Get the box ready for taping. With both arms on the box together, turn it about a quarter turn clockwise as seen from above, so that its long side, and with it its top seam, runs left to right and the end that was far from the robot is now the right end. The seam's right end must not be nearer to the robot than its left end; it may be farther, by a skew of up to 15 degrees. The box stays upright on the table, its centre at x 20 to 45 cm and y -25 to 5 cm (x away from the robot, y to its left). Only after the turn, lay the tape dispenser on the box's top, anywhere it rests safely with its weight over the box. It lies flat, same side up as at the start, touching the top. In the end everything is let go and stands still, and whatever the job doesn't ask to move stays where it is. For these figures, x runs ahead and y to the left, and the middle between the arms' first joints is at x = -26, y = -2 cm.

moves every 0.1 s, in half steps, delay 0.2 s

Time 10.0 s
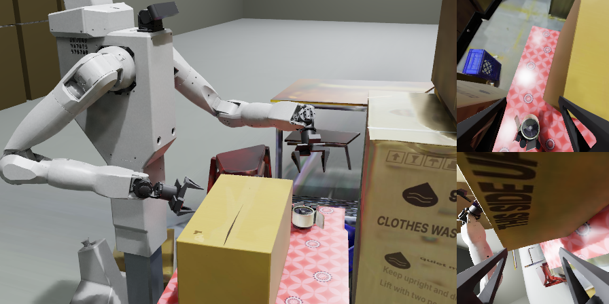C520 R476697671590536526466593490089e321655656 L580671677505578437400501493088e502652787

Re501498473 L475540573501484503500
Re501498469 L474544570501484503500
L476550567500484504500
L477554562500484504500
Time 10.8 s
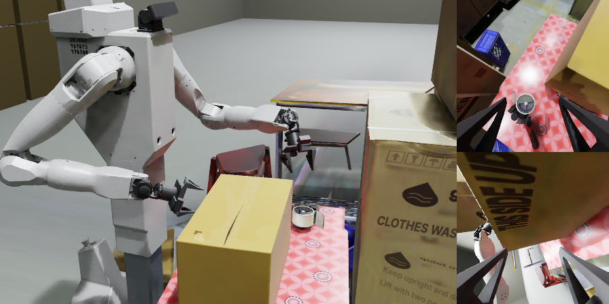C520 R476697670590536525466593490089e321655652 L575683704521577440405501469088e482660805

R500500496 L478562552501486503492
L478560552499484502492
Re503498474 L476560551498486503495
Re502498467 L473564549498486503500
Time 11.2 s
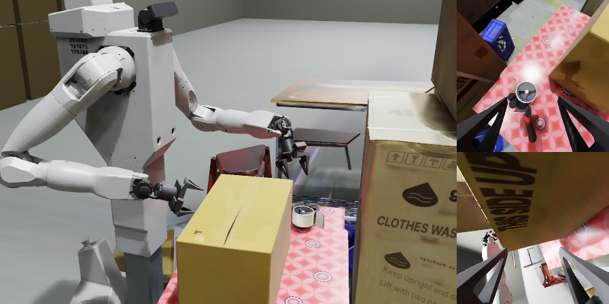C520 R476697670590536525466593489089e321655648 L573693716527577443409502459083e471664810

L475564548500486504500
R500498496 L475564548500484504500
L477560549498484503500
Re504498472 L478562552498484503500
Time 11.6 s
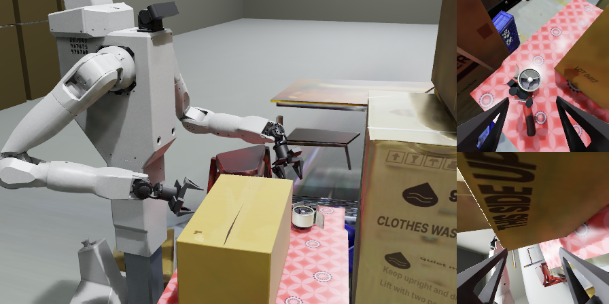C520 R476697670590536525466593489089e322655645 L570703726533577446414501450080e460667812

Re504498468 L476562546498486503500
L481544530499492502500
R501500494 L483534522499492502500
L487530523499492502500
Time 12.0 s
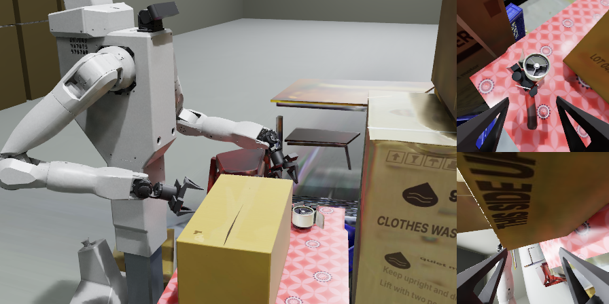C520 R476697671590536525465593490089e322654642 L568713736538577449419501441080e451669813

Re506498473 L492526523499492502500
Re506498469 L489526516498494503500
L489524515
R500500496 L491520511499496502500
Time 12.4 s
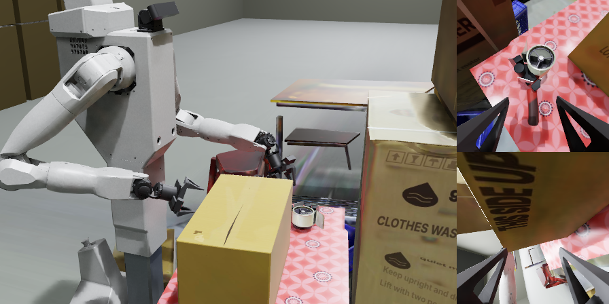C520 R476697671590536525466593490089e322654640 L567717740541577450422501437080e447670813

L493516512
Re506498476 L491516511499496502500
Re508498470 L491518511
L492516510499496502500e491496509
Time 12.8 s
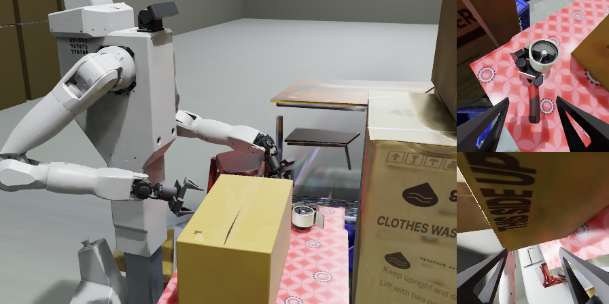C520 R476697670590536525466593490089e323654638 L566720743542577451423501436080e445670813

R501500494 L493512505
L495506502
L496504503
L495504502
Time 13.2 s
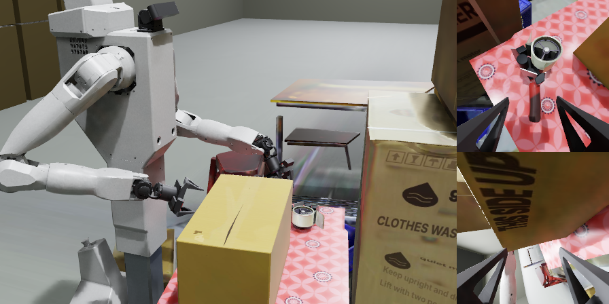C520 R476697670590536525466593489089e323654635 L566722744542577452425500434080e444670813

L496504500
L496504500
L497504501
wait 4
L503518495500500500490
L506536485500502500490
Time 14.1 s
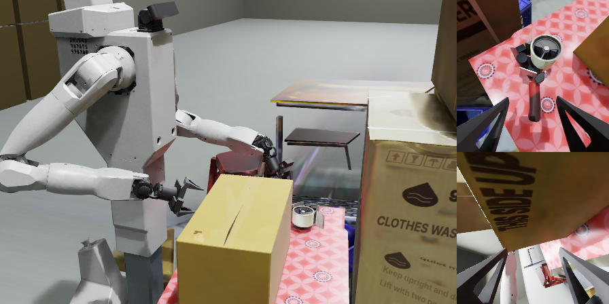C520 R476697670590536525466593490089e324654635 L566722744542577452425500434080e443670813

L510558478500502500494
L518562471
L519538478498502499500
L515532481
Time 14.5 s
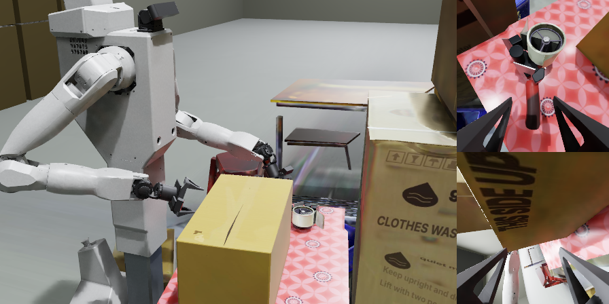C520 R476697670590536525466593490089e324654635 L565732742541577451424499435070e445671811

L516534484
L518538487
L513538484
L510528483
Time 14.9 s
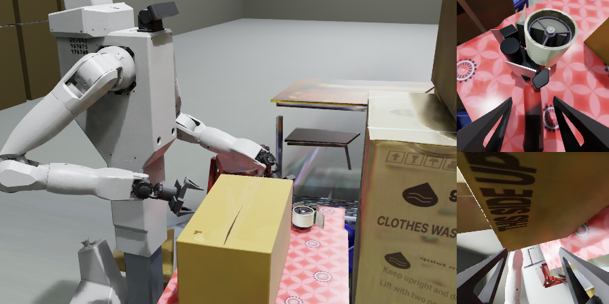C520 R476697670590536525466593490089e324654635 L567739740540577451423499436070e447673807

L512520486
L511506492499500497460
L509498496501500498460
L506496497501500498460
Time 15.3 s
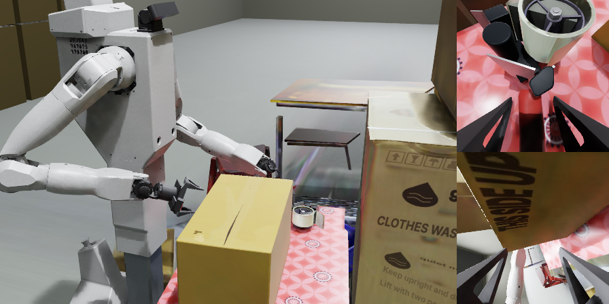C520 R476697670590536525466593490089e324654635 L568746738540577450423499436063e449674803

L503496495500500500464
L503496495498500499466
L503496495498500499466
L502496497500500500466
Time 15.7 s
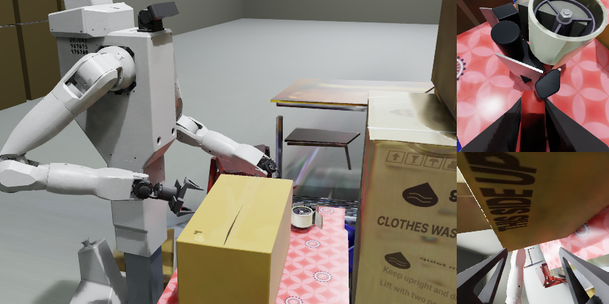C520 R476697670590536525466593490089e324654635 L569746738541577451424500436035e450674803

L501490494
L502484497
L501464498
L500444496
L506406494
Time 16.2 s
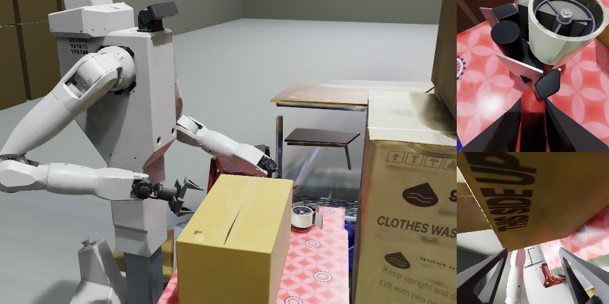C520 R476697670590536525466593490089e324654635 L569746738540578453424500435035e450674803

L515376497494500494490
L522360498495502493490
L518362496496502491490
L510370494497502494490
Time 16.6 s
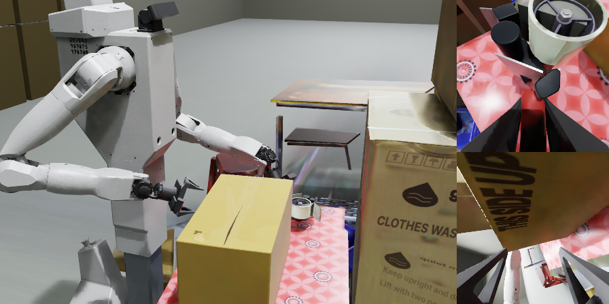C520 R476697670590536525466593490089e324654635 L567732738538579453424498435035e448672807

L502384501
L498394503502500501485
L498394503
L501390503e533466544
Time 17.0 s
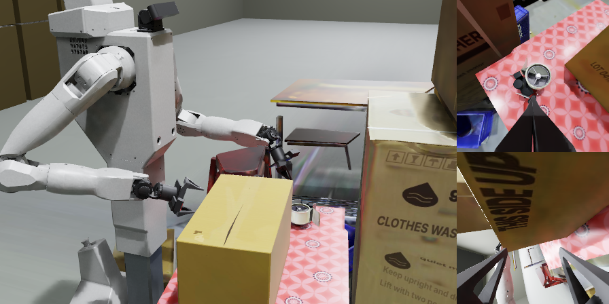C520 R476697670590536525466593490089e324654635 L570706737541577450424499436000e451669813

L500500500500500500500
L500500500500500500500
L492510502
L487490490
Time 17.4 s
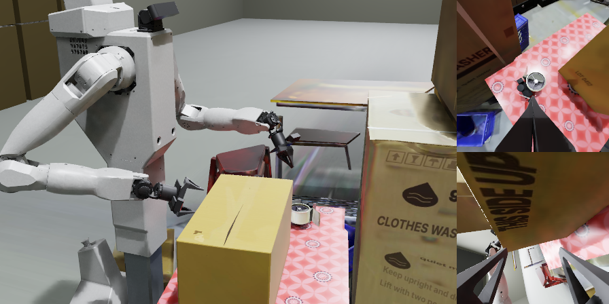C520 R476697670590536525466593490089e324654635 L571693737542576450423499436000e455665818

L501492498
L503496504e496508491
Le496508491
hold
